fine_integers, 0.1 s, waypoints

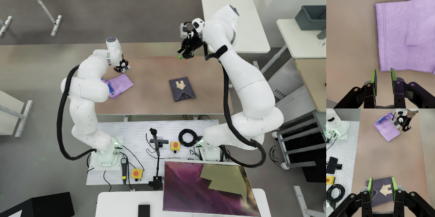R 423 -142 450, 5 61 -79, 100 3 9, 40. L 610 302 60, 0 0 -100, -65 76 0, 31. Camera -240 -25 1150, 41 -1 -91, -3 -100 0
42282,-14161,45017,-18086,-19232,-7081,4015,61038,30177,6046,10887,-29428,-7,3083

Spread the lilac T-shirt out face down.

43078,-9635,51278,-17798,-18195,-7175,4938,60990,30178,6024,10913,-29434,11,3063
